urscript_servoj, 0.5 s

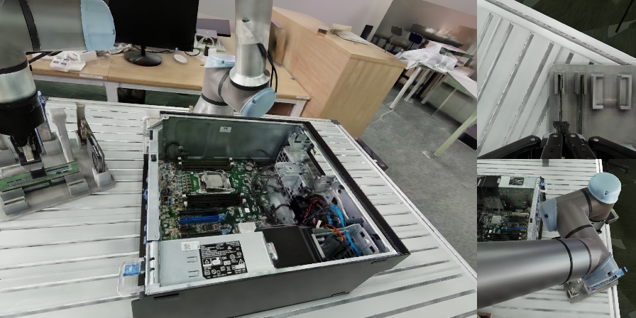R joints 26 -74 108 -125 -90 -177, 355 -430 95, 0 0 -100, -92 -39 0, 1. Camera 769 -226 506, -69 34 -63, 25 94 23
servoj([0.4478, -1.2951, 1.8883, -2.1801, -1.5791, -3.0959])
rq_move(251)

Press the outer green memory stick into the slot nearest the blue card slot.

servoj([0.4850, -1.4840, 1.7320, -1.8351, -1.5792, -2.9763])
rq_move(255)
